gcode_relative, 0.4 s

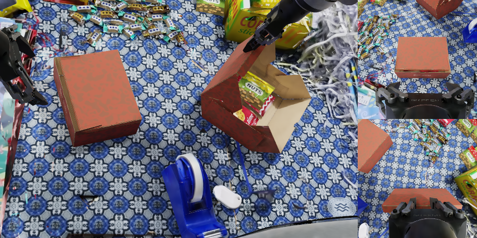R 531 -177 181, 15 16 -98, 77 -64 1, 30. L 467 220 132, 11 -51 -85, -98 -21 0, 101. Camera 7 217 855, 45 -28 -85, -13 -96 25

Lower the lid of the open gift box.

T1 G91 G1 X32.5 Y35.6 Z-79.7 A0.0 B0.0 C-0.1 S30.0
T2 G91 G1 X0.0 Y0.0 Z0.0 A0.0 B0.0 C0.0 S101.8
